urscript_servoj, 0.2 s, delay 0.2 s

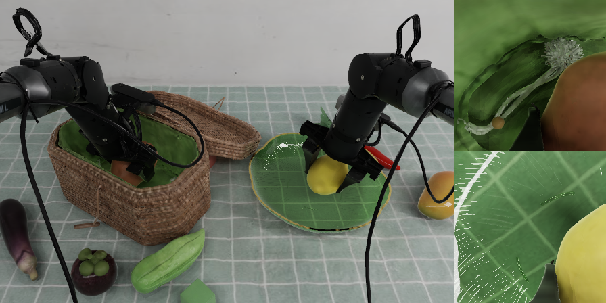R joints 12 133 -113 5 66 51, 482 -161 46, 11 11 -99, -62 -77 -16, 59. L joints -9 125 -100 -8 51 24, 493 179 57, 26 -16 -95, -52 -85 0, 65. Camera 13 23 526, 74 -1 -67, -1 -100 1
servoj([0.2141, 2.3279, -1.9677, 0.0935, 1.1463, 0.8965]) # right
rq_move(105) # right
servoj([-0.1585, 2.1869, -1.7447, -0.1400, 0.8953, 0.4257]) # left
rq_move(89) # left

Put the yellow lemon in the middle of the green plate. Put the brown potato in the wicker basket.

servoj([0.2244, 2.3454, -1.9901, 0.0957, 1.1230, 0.8953]) # right
rq_move(133) # right
servoj([-0.1657, 2.2037, -1.7139, -0.1609, 0.8415, 0.4429]) # left
rq_move(129) # left
